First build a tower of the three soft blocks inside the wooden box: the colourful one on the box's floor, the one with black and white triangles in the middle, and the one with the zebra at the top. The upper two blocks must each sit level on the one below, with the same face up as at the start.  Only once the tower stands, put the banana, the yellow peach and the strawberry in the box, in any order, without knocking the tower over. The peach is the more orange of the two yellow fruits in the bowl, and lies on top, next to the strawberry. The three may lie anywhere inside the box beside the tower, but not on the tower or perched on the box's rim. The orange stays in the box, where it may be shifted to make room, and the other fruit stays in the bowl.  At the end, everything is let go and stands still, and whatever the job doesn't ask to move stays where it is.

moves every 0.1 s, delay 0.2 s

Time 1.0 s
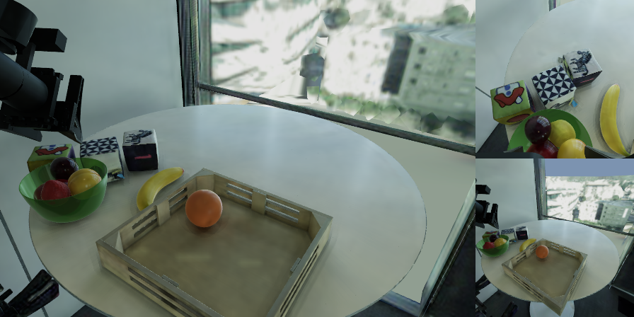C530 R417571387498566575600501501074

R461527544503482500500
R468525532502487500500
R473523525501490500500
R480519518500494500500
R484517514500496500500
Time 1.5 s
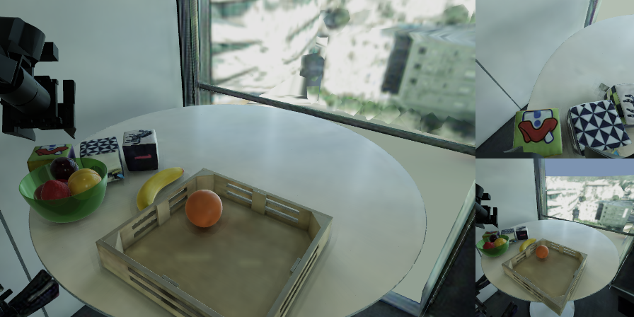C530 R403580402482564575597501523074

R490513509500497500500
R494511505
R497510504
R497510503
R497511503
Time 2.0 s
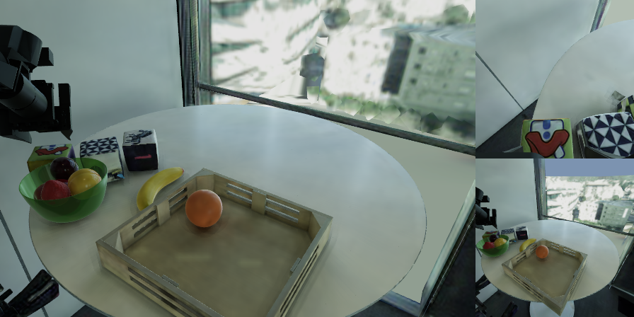C530 R400582405480563575597501526074

R497511502
R497510502
R497507501
R498502500
hold
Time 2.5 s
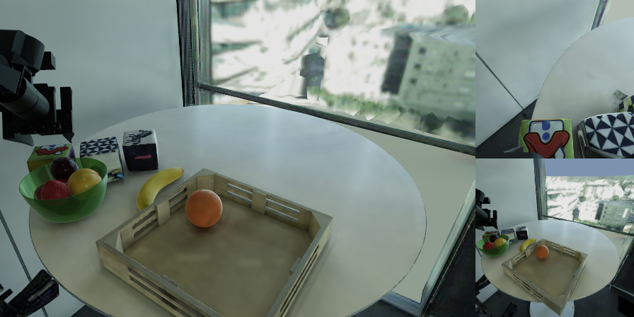C530 R400585406479564574597501526074

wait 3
R498502500500499500500
R496504501
R494506501500498500500
R494507501
R494511500499497500500
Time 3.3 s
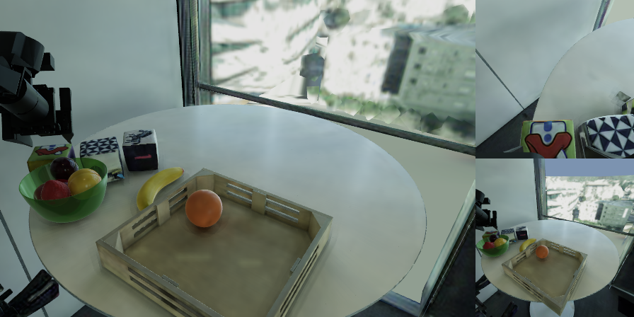C530 R399585406478563574596501527074

R495513499498497501500
R496513498
R498513497
R499510497
R499509497
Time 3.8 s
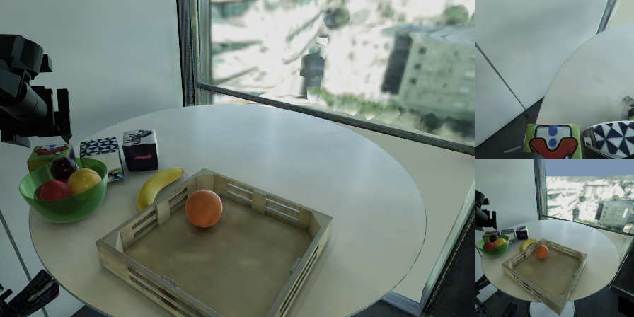C530 R397586407476563574595501530074

R499510496
R500510496
R500510496
R500510496
R500509496
R500507496
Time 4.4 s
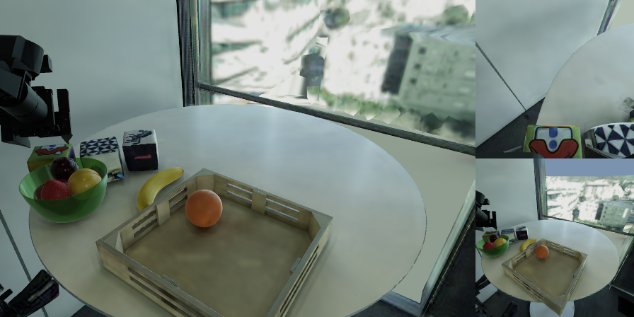C530 R397587407475563574595501531074

R500503497
hold
hold
hold
R500502500
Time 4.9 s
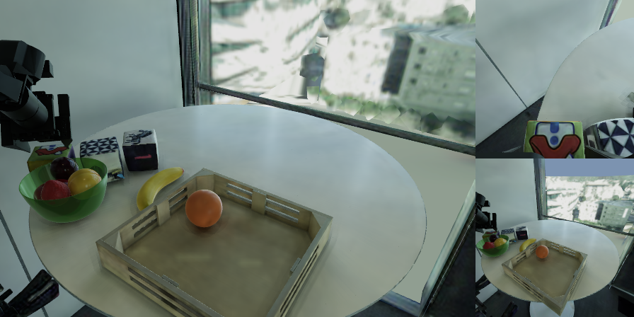C530 R397588406475564573595502531074

R500505500
R500507500
R500507500
R500507501
R500506502
R500506502
R500506501
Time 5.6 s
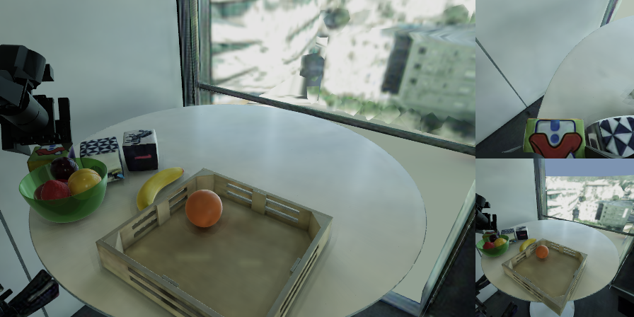C530 R397590406475564573595502531074

R500506500
R500505500
R500504500
R500504500
R500503500
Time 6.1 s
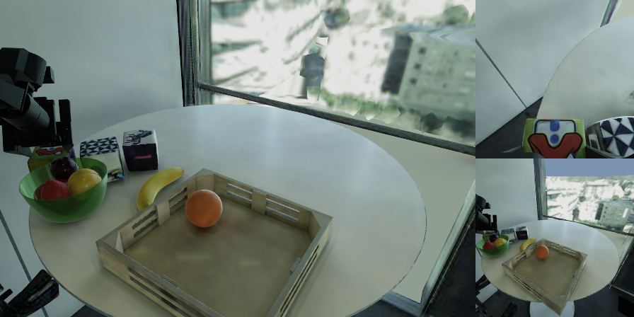C530 R397591406475563573595502531074

R500503500
R500502500
hold
hold
hold
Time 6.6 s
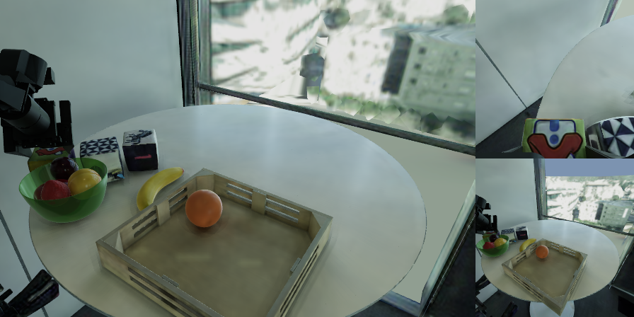C530 R397592406475564573595502531074

hold
R500500500500501500479
R500499500500501500479
R500499499500501500486
R500499499500500499487
R500499499500500499487
hold
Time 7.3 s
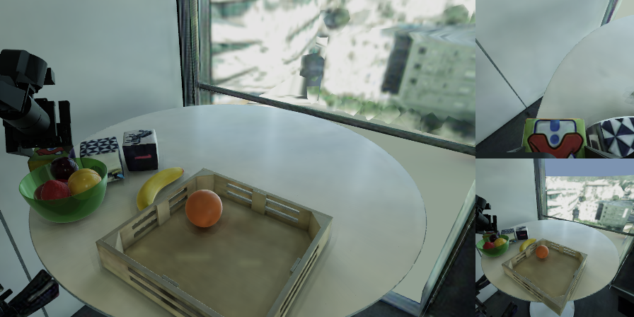C530 R397592406475564573595502531067

R500481500501501499490
R500463500503501499490
R501447499503500500490
R501430500503500500490
R501416502504500500490
R501409502503500500490
R513410498502502500490
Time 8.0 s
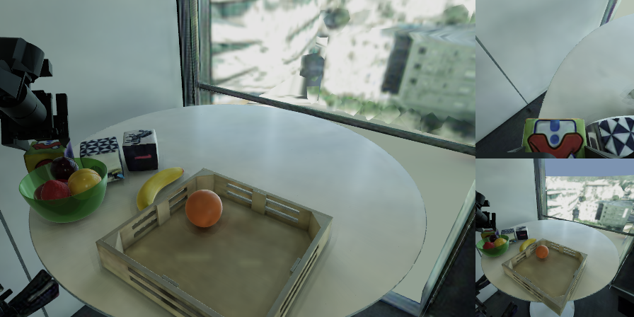C530 R397583407476565572595502530067

R524416492500505500490
R548444488498510501490
R570473485496515501490
R585500483493518502490
R587510482493518502490
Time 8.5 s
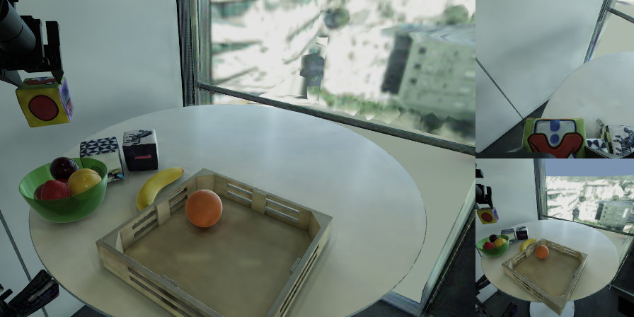C530 R406551410481559579597499524067

R582506483496517502490
R577496483499515501490
R576488482502515499490
R577486480504515499490
R576490475503515499490
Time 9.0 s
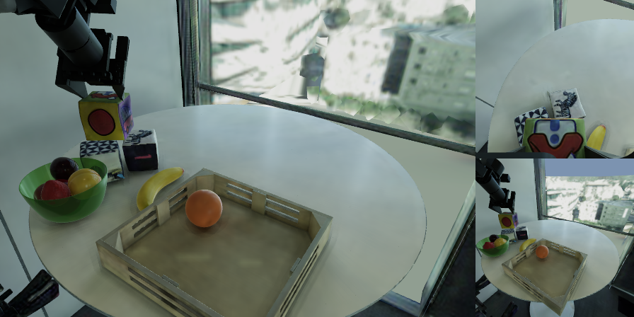C530 R441557403500566575600502498067

R576494473503515499490
R575497470503515498490
R573499467503514498490
R571498465504514497490
R571499463504514497490
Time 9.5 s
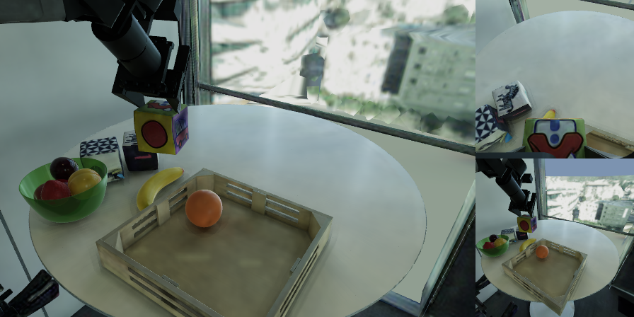C530 R470559390517566573597503475067

R569502460504514497490
R568505457503513497490
R565509454503511497490
R562512452503510497490
R558517452504508496490
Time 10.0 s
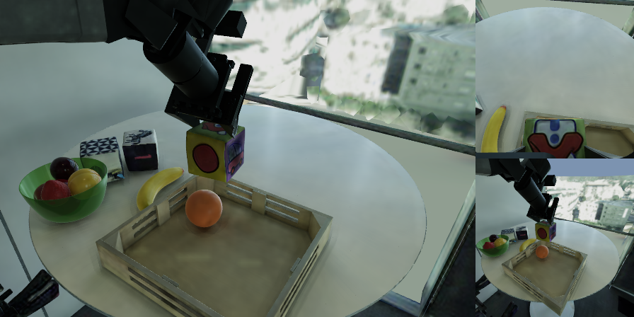C530 R497563372534565568589502455067

R555521454504506496490
R544530466504503495490
R534535477504500495490
R519536489503498496490
R512531498503497496490
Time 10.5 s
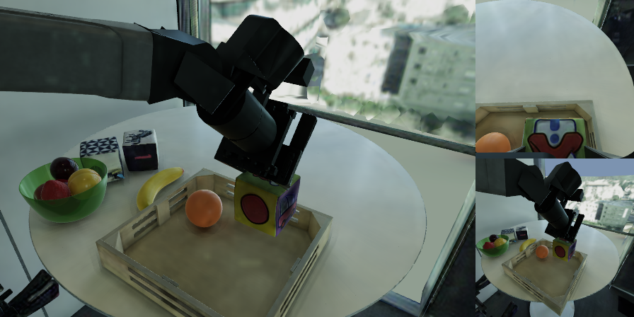C530 R516576353542565563582502443067

R507520502503497497490
R507511502503497497490
R508500502503498496490
R508495502503498496490
R507494502503498496490
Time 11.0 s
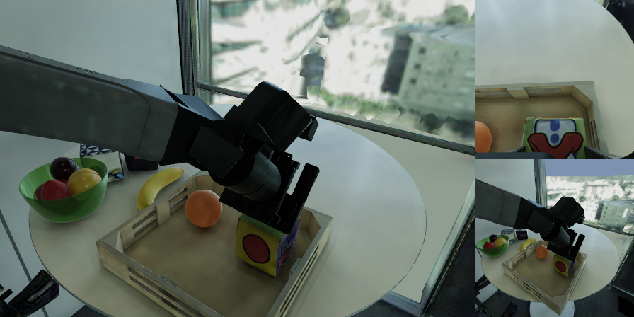C530 R516588351539566564583503445067

R506494501503498497490
R505494501502499497490
R504495501502499498490
R504495500
R503496500
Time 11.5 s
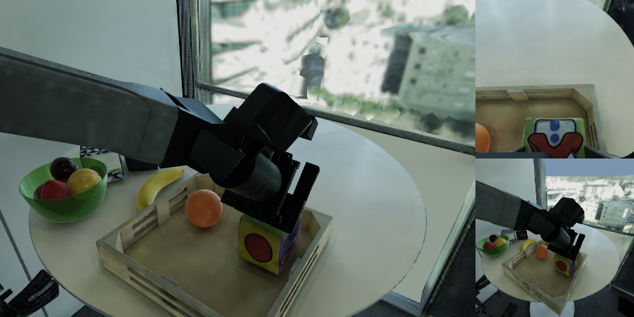C530 R516588352540565565584503446067

R503497499
R503498498
R503498498
R502498498
R501498499
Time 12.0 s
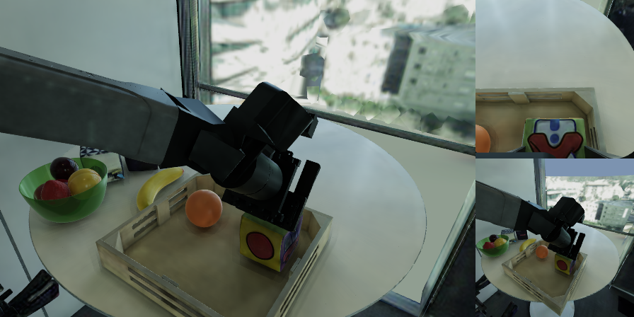C530 R517587352540564566584503446067

R501498500
hold
hold
hold
hold
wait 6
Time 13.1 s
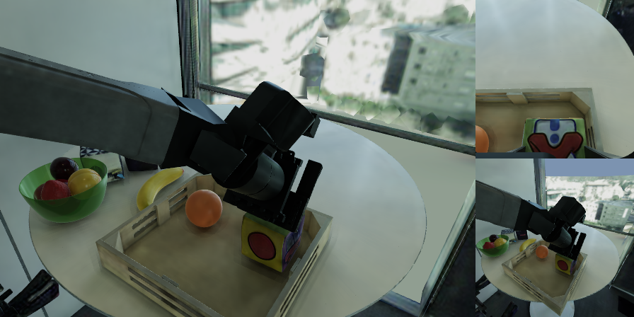C530 R517587352541563566584502446067

hold
R499501500500500500514
R499501500500500500508
R499501500500500500507
hold
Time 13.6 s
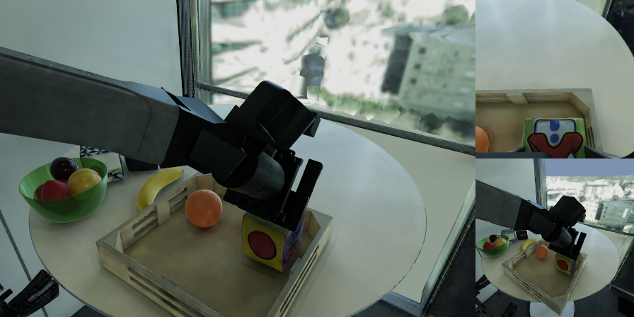C530 R517587352541563566584502446075

hold
hold
hold
hold
hold
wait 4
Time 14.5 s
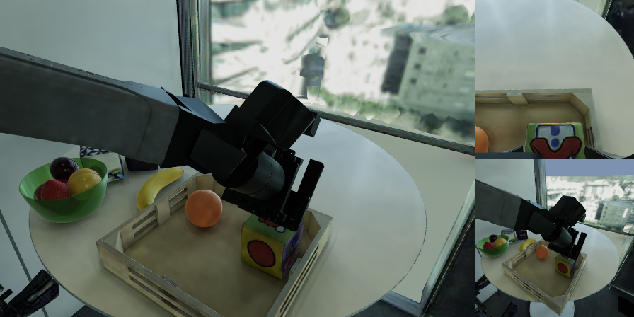C530 R517587352541563566584502446074

hold
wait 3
R498475501501500498500
R497452502502500495500
R486438516504503493500
R477426530507506490500
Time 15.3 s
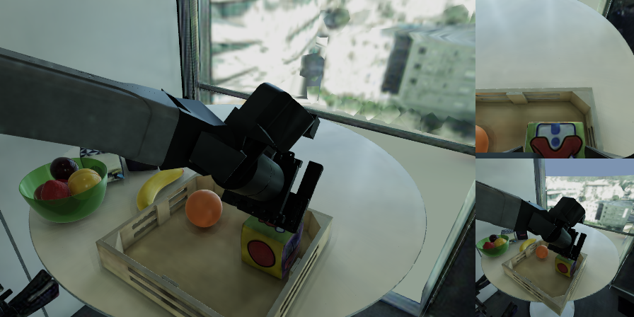C530 R517587352540564566584503446074

R462440548508510491500
R450465560507512494500
R444495561505515500500
R447513555502518504500
R450517546501521504500
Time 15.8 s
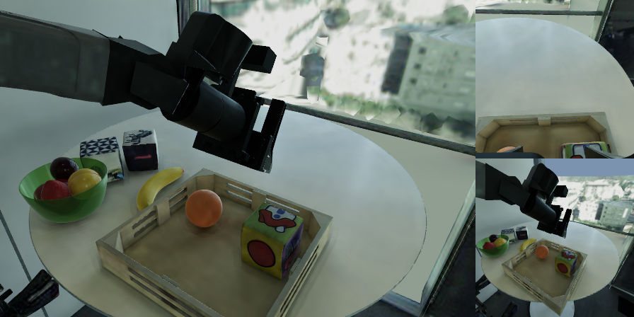C530 R501570370550555567581498442074

R452512542501522502500
R451505540503522499500
R448501539503522498500
R444501536503522497500
R443501533503522497500
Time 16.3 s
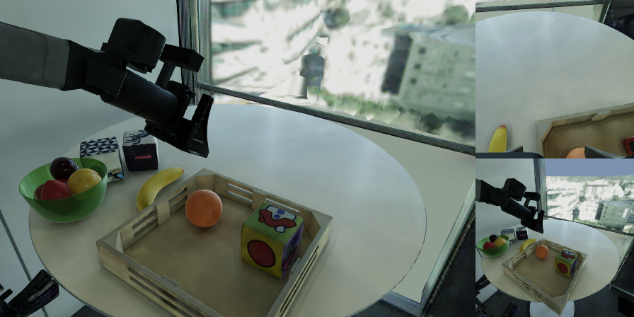C530 R476575390558557558571499430074

R442502530503521497500
R442500528503521497500
R442502524502521497500
R441505522501520497500
R446513515500518497500
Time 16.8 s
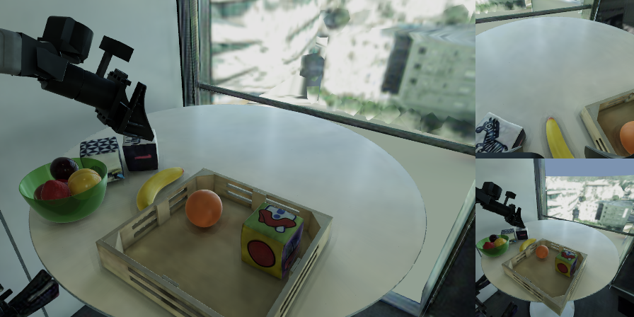C530 R448575407570552549558499419074

R452520508499517498500
R464523501498514498500
R474522498498512498500
R483517496498509498500
R489512497499508498500
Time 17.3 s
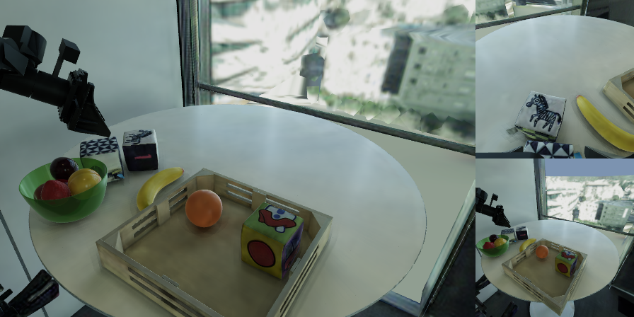C530 R426581414577549541548499412074

R495505498500506498500
R498501498500504498500
R497500499
R497500500
R496500500
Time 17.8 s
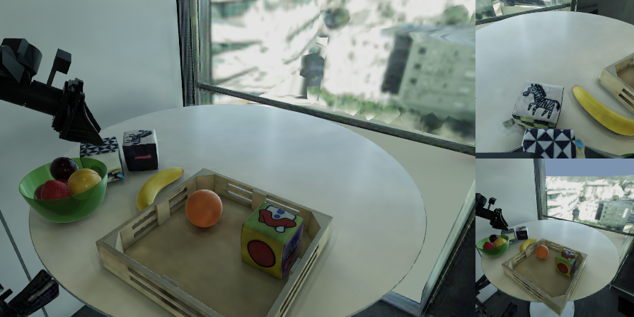C530 R425584413580549536542498409074

R496500500
R497500501
R498501501
hold
R501502499
